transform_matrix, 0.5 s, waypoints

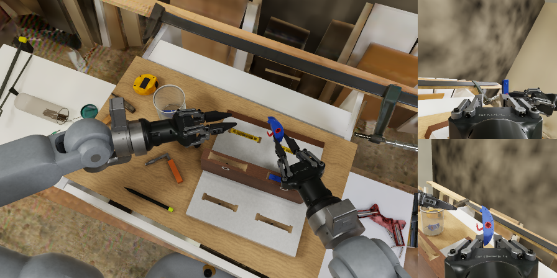R 462 -17 536, 69 66 -30, 71 -69 13, 18. L 447 98 556, 62 -78 -9, -68 -59 44, 32. Camera 167 18 1161, 34 15 -93, 42 -91 0
right matrix: 0.120 0.711 0.692 0.462 0.298 -0.691 0.658 -0.017 0.947 0.127 -0.295 0.536; gripper: 0.018
left matrix: 0.393 -0.682 0.617 0.447 0.209 -0.587 -0.782 0.098 0.896 0.436 -0.088 0.556; gripper: 0.032

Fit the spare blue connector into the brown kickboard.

right matrix: 0.121 0.711 0.692 0.462 0.297 -0.691 0.658 -0.016 0.947 0.126 -0.295 0.536; gripper: 0.000
left matrix: 0.416 -0.635 0.652 0.438 0.332 -0.561 -0.758 0.048 0.847 0.532 -0.022 0.561; gripper: 0.033
